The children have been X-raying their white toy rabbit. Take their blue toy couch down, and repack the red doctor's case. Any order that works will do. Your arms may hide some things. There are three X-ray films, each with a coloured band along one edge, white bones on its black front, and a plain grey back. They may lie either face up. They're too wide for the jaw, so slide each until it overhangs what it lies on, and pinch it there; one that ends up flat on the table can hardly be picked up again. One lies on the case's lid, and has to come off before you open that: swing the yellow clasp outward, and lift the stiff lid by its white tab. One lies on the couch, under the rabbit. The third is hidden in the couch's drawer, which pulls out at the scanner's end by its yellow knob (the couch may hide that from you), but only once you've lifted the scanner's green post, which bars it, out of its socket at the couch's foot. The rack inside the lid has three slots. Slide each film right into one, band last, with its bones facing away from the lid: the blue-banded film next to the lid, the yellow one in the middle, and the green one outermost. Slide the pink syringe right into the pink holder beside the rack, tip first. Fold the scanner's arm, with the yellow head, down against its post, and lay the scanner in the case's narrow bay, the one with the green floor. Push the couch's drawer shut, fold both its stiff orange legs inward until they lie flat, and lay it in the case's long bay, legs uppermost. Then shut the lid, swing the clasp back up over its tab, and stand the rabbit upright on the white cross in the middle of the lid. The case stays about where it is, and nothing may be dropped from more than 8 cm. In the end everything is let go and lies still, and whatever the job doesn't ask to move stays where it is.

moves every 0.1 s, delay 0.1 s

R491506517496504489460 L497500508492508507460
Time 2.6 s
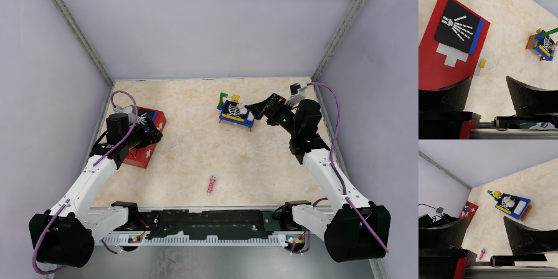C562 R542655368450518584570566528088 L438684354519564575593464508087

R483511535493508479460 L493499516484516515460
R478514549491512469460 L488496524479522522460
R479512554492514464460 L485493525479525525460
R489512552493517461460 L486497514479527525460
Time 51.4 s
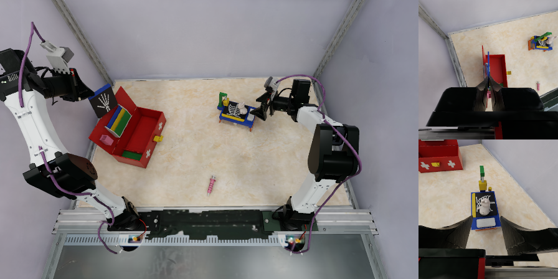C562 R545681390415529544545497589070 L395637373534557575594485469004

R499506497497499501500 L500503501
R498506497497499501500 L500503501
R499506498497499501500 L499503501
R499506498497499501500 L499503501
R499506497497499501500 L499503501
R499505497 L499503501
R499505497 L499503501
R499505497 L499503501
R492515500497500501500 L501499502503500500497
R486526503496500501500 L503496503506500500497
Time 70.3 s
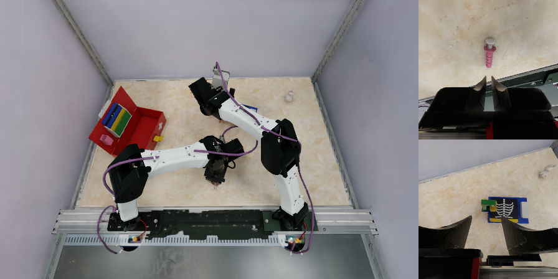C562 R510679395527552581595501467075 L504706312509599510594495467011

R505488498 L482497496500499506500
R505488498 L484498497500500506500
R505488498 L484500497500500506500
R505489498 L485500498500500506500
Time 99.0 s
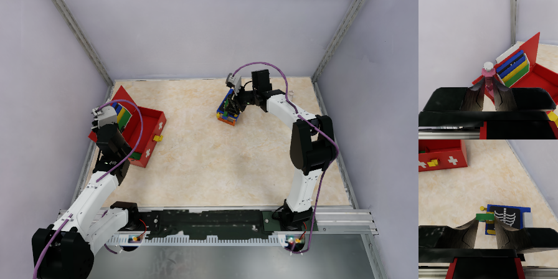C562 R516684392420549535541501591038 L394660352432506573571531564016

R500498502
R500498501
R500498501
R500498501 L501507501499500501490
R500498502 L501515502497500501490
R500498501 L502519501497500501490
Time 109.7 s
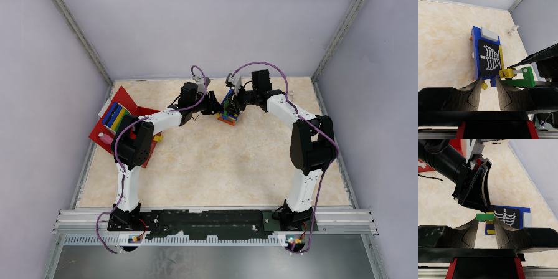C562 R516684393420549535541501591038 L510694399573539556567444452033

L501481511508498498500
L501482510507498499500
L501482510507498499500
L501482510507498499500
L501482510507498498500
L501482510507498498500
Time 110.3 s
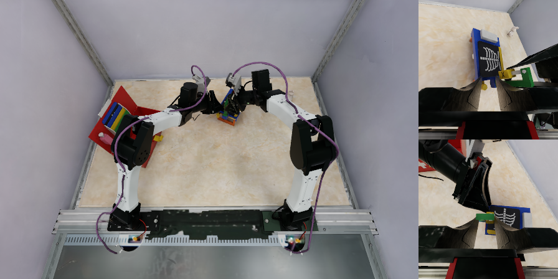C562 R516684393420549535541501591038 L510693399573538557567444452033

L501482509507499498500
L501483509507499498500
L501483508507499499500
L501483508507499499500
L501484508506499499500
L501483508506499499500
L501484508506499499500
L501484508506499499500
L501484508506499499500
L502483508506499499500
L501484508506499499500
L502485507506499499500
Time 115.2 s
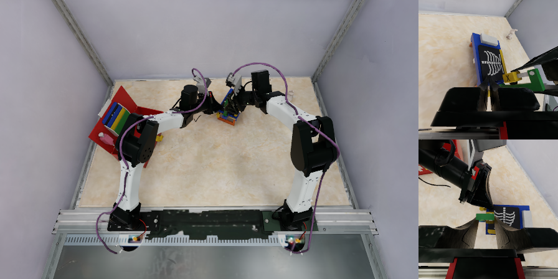C562 R516684393422549539545501589038 L512696402575531558564446445000

R504485503504502499490 L491537491492501504500
R507486501503502502490 L490537491492501505500
R506480503503501502490 L491537491492501505500
R504476504 L491538491492500505500
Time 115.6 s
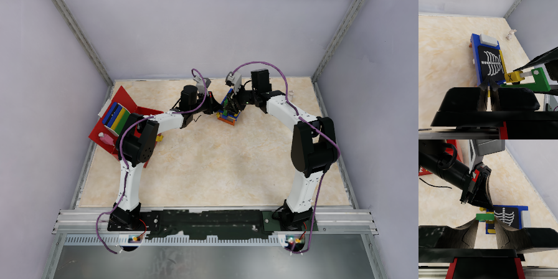C562 R516682393423549540546500589038 L512696402576530558564447445000

R499485505500500498490 L491538491492500505500
R496492506498500495490 L491538491492500505500
R497494505498500496490 L491538490492500505500
R501498505499501496490 L490538490491500505500
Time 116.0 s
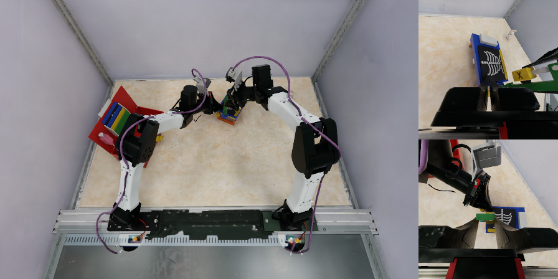C562 R516676394422548541546499589038 L512696403576530558564447444000

R505496501498501499490 L490538490491500505500
R508490498498501501490 L490538490491500505500
R507482498 L490538490491500505500
R505474498 L490538490491500505500
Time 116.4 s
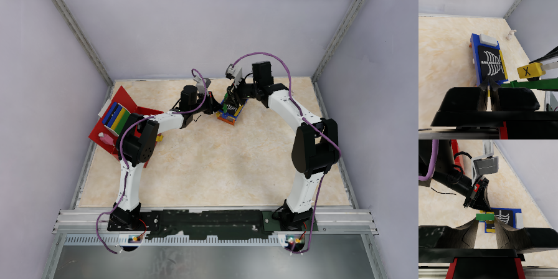C562 R516674394423548541546499589038 L512696403576529558564447444000

R504474498 L492518493493500504500
R504479498 L494498496495500503500
R501493494497499501490 L494490497495500503500
R499505491495499500490 L495484497495500503500
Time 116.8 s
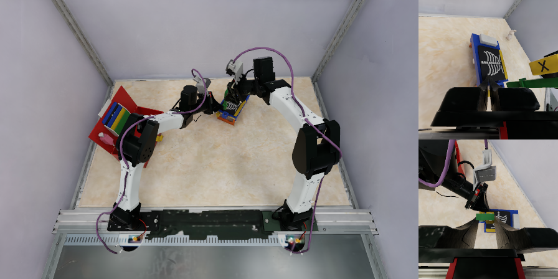C562 R516669395422547542546497589038 L512696403576530558564447444000

R499506492495499500490 L495484497495500503500
R499505493496499500490 L494485497497500502500
R502505495496500500490 L497485498
R502505495496500500490 L499485499501499500500
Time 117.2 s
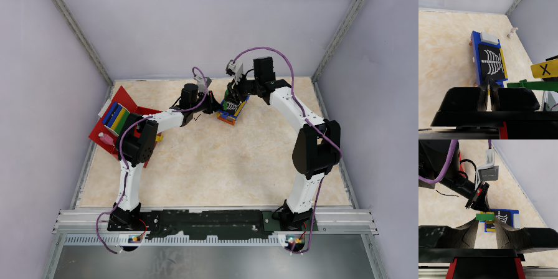C562 R516669394422548541546498589038 L512696402575534557565446447000

R502505495496500500490 L499485500
R502505495496500500490 L499485500
R502505495496500500490 L498485500
R501505495496499500490 L499485500
R501504495497499500490 L499485500
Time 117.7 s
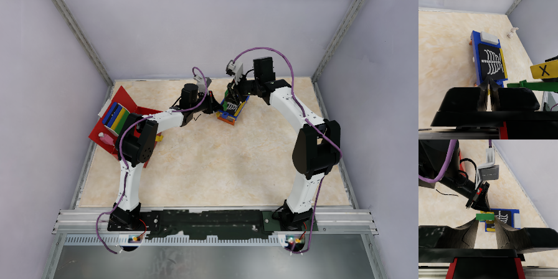C562 R516669394422548541546499589038 L512696402575534557565446447000

R500503497 L498485500
R500502498 L498485500
L499485500
L499485500
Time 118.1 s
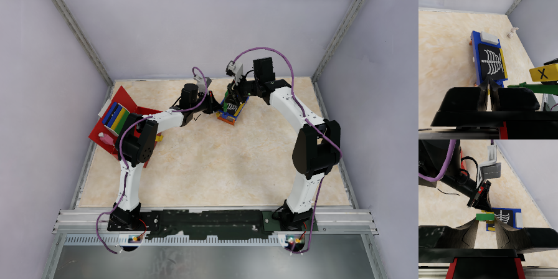C562 R516670393422549540546501589038 L512696402575534557565446447000

L499485500
L499485500
L498485500
L498485500
L499485500
L500485500
L500485501
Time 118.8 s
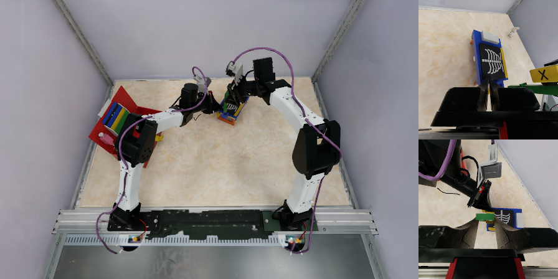C562 R516670393422549539545501589038 L511696402574535557566446448000

L500485501
R497484500505500498490 L491476494501500500540
R493468500509500497490 L482466488500501500540
R481469493520498493490 L471450485496502501535
R469471487531496490490 L461445483491504502500
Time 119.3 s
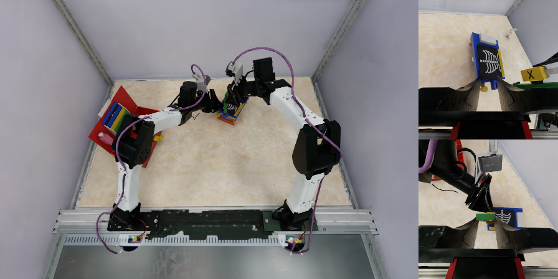C562 R515669392422550539545500589038 L509690401574535557566446448039

R458474480540494489490 L451454478480506502500
R455478482544495489490 L446463471471509502500
R457478490547498491490 L444479463461510500500
R459475496549501493490 L443494455454511498500
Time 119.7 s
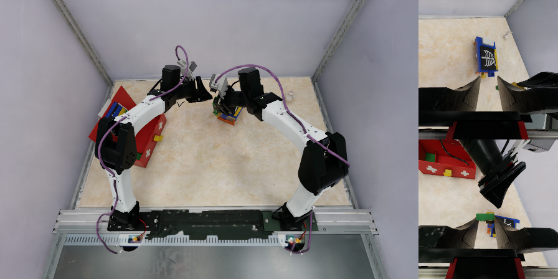C562 R502666380422545542533472590038 L494674399574543552566440455041

R458471495551503496490 L444495449450510492500
R456465493552504499490 L446494446449509487500
R453467491551506502490 L449495447449506481500
R452471491550507504490 L451492448449504477500
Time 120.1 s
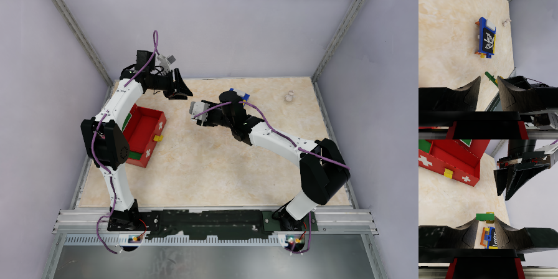C562 R486668371421533551522438575038 L474665392578554532561425477041

R456470492545510507490 L455485451453501473500
R460474493540511509490 L459477456457498470500
R473478497532512509490 L480479458464497472500
R484476500526512509490 L501482461470497474500
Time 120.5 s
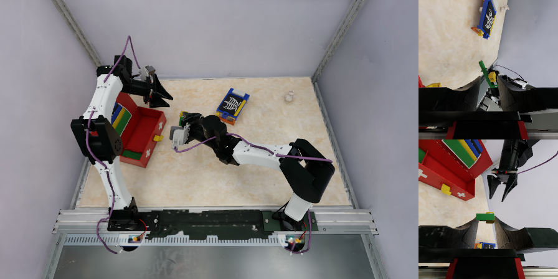C562 R469665362418511557522415548038 L457662381587547516546412511041

R496476506518511508490 L513488471479499480500
R503479508512510507490 L515485479487500485500
R505486508508508506490 L511479491496500489500
R504491507505507504490 L508481494499501491500
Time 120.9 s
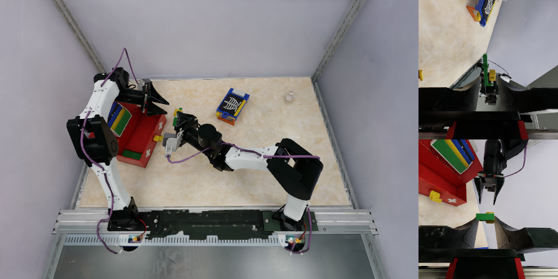C562 R466661362421499561527410533038 L457663375592539511534411531041

R501489504504504504490 L508490497499501495500
R500485502503502504490 L508497501500502497500
R500486502503502505490 L508497501500502497500
R500486502503503504490 L507497500500502497500
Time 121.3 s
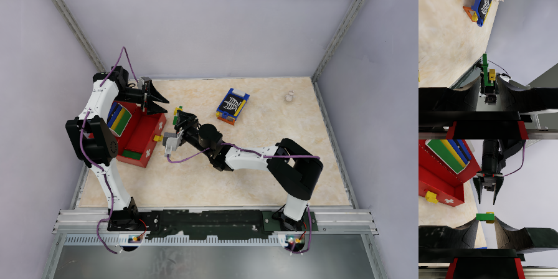C562 R466660362421497561528409532038 L457661375592538511533410529041

R501486503503503504490 L506497500499502497500
R501486503503503504490 L505497500499501497500
R501486503503503504490 L505498500499501497500
R501486503503503504490 L505499500498501497500
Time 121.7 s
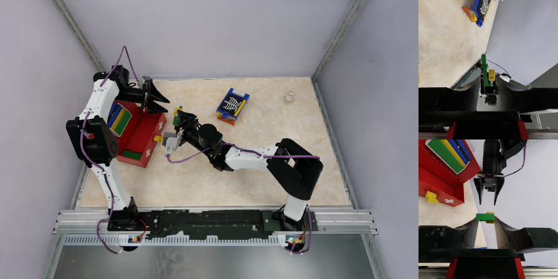C562 R466660362421497561528409532038 L458661375592538512533410528041

R501486503503503504490 L505499499498501497500
R500486503503503504490 L505499499498501497500
R500486502503502504490 L505499499498501497500
R500487502503502504490 L505499498497501497500
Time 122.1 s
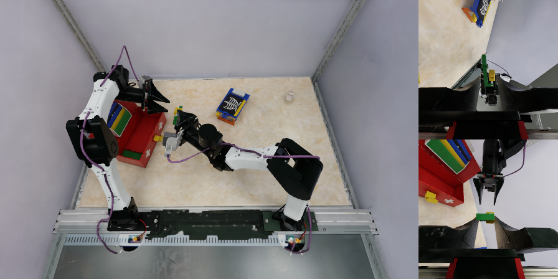C562 R466659362421496562529410531038 L458661375592538512533410527041

R499489502502502504490 L505499498497501497500
R499490501502502503490 L505499498497501497500
R499491501502502503490 L505499498497501497500
R499491501502501503490 L505499498497501497500
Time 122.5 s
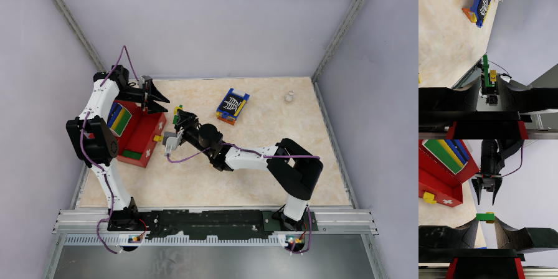C562 R466658362422495562530410531038 L458661375592538512533410527041

R499491501502501503490 L505499498497501497500
R499491502502501503490 L505499498497501497500
R499492502502501502490 L504499498497501497500
R499492501502501502490 L503499499497501497500
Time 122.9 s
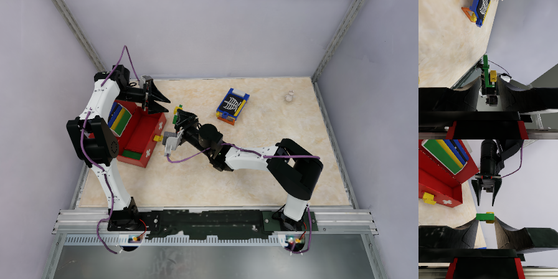C562 R466658362422495562530410530038 L459661375592538511534410527041

R499492501 L502499499498500497500
R499493501 L501499499497500497500
R499492502501501502490 L501499499497500497500
R499492502 L501499499498500497500
R499492501 L501499499498500497500
R499493501 L501499499498500497500
R499493501 L501499499498500497500
R499492501 L501499499498500497500
R499493502 L501499499498500498500
R499493501
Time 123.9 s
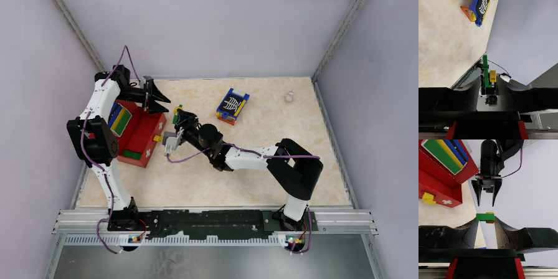C562 R466658362422495562530410530038 L459660375592537511533410527041

R499492501
R499493501
R499493501
R499493501
R499493502
R499493502
R499493501
R500494501
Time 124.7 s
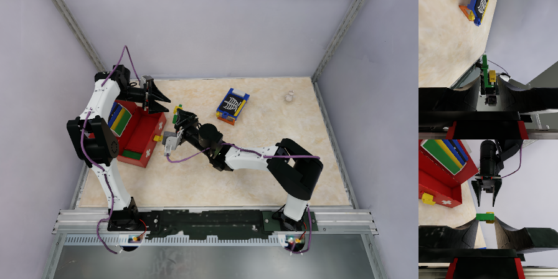C562 R466658362422494562530410530038 L459660375593536511532409527041

R500494501 L500502500
R500495501 L500502500
R500495501
R500495501
R500495501
R500495501
R500495501
R500495501
R499496500
R499498500
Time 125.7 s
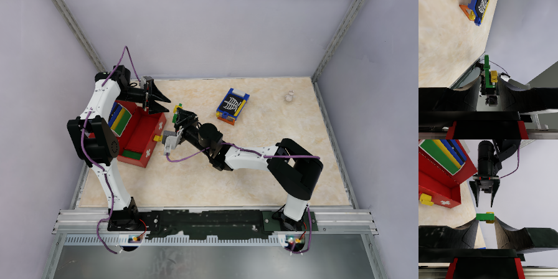C562 R466657363422493563531410529038 L459660375593536511532410528041

hold
hold
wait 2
L509503496500501499500
L518507492501501498500
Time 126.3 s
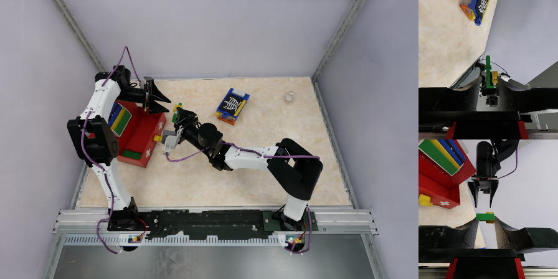C562 R466656363422493563532410529038 L459661375593536510532410529041

L524508491
L525500494506501499500
L522489500512499501500
R497500497 L523489501513499503500
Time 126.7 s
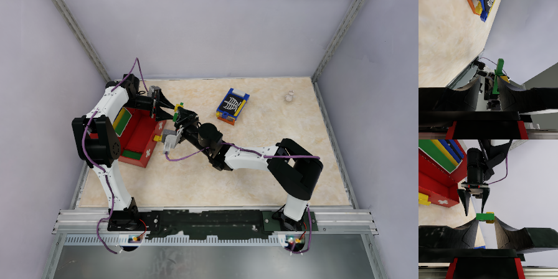C562 R467656364424493565533410528038 L464668372594535507530412537041

R496500496501497501490 L520490500511500503500
R495500495500496501490 L518490499509501503500
R493500494500494501490 L516490497508502503500
R491501492500493501490 L513491495507502503500
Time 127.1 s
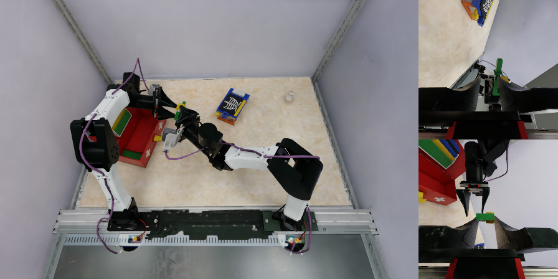C562 R469656365427493568533409526038 L466668373593535511529411534041

R490500491500493501490 L511490496506503502500
R490500491500493501490 L510490497505503501500
R490500491500493501490 L510490497505503501500
R490501491500493501490 L511490497505503501500
R490500491500493501490 L511490497505503501500
R490500491500493501490 L511490497505503501500
R490500491500493501490 L511490497505503501500
R490500491500493501490 L511490497506503501500
R490500491500493501490 L510490497505503501500
R490501491500493501490 L510490497505503501500
R490501491500493501490 L510491497505503501500
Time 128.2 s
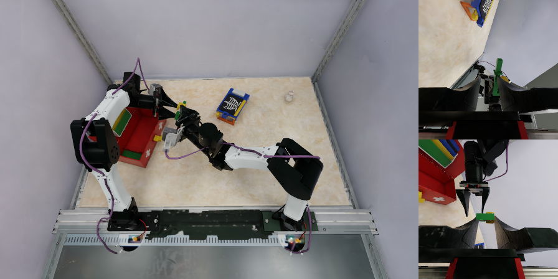C562 R469656365427493568534410526038 L467668374593534511529410533041

R490502491500493500490 L509491497505503501500
R489503491500493500490 L509492496504503501500
R489502491500493500490 L509492496504503501500
R489503491499493500490 L509493496504503501500
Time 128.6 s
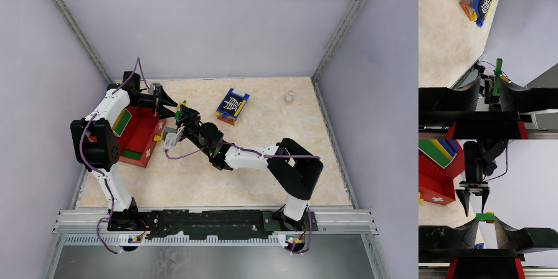C562 R469655365428492569534410525038 L467667374593534511529410533041

R489503491499493500490 L509494496504503501500
R489504490499492500490 L509494496504503501500
R489503490499492500490 L509494496504503501500
R489504491499492500490 L509494496504503501500
R489504491499493500490 L509494496504503501500
R489503490499493500490 L509494496504503501500
R489503490499492500490 L509494496504503501500
R489503491499493500490 L509494496504503501500
R489504490499492500490 L509494496504503501500
R489504491499493500490 L509494496504503501500
R489503491499493500490 L509494496504503501500
R489504491499492500490 L509494496504503501500
R489503491499492500490 L509494496504503501500
R489504490499493500490 L509494496504503501500
R489503490499493500490 L509494496504503501500
R489504491499492500490 L509494496504503501500
R489503491499493500490 L509494496504503501500
R489504490499492500490 L509494496504503501500
R489503490499492500490 L509494496504503501500
R489504491499493500490 L509494496504503501500
R489504490499492500490 L509494496504503501500
R489503490499492500490 L509494496504503501500
R489504491499493500490 L509494496504503501460
R489504490499493500490 L509494496504503501460
R490501491500493500490 L508495495503503501472
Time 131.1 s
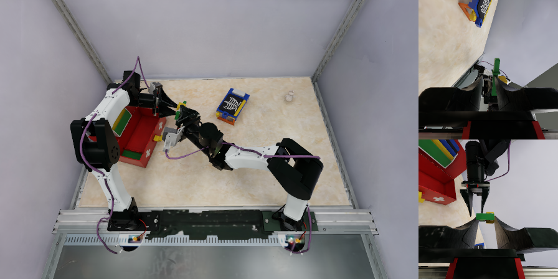C562 R469656365427493568533409527038 L468666374593534511529410532014

R493498493501495501490 L504498497503501502500
R492501493500494501490 L496497503504498501500
R492502492499494500490 L492497506505497501500
R492502492499494500490 L493497506505497501500
